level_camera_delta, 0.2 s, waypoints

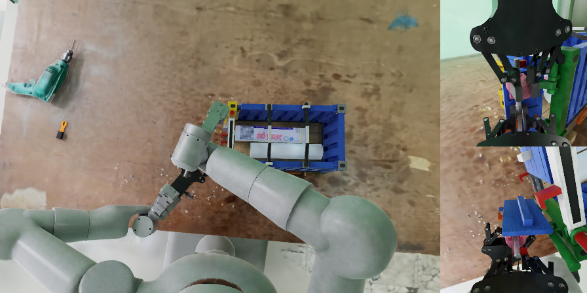R -52 969 73, 3 100 -3, 92 -4 -39, 12. L -46 1025 88, 65 0 76, 76 -2 -65, 9. Camera 1150, 0 99 12, 100 0 0

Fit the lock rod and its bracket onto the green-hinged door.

R500504499500500500488 L500500500500500500491
